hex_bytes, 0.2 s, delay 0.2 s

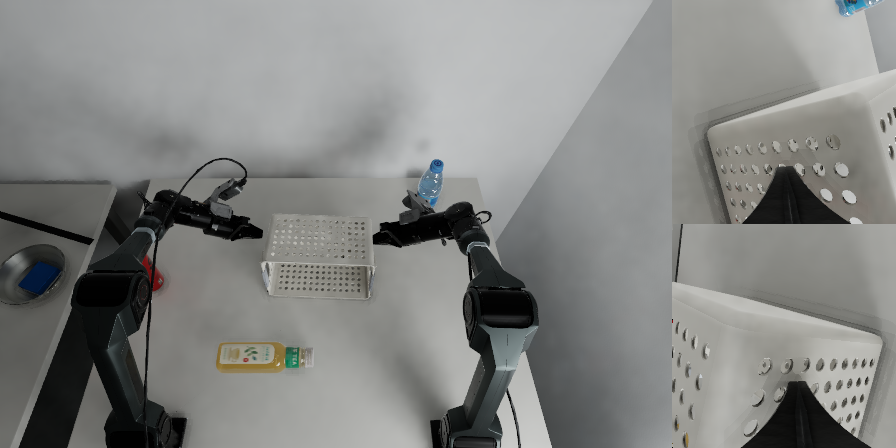R 114 835 520, -74 65 19, 67 71 20, 0. L -181 834 534, 76 62 17, 65 -72 -25, 0. Camera 959, 1 83 56, 100 -2 0

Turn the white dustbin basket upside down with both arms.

8187E78417F4810818FFF81283B88E8167E87F8FFF
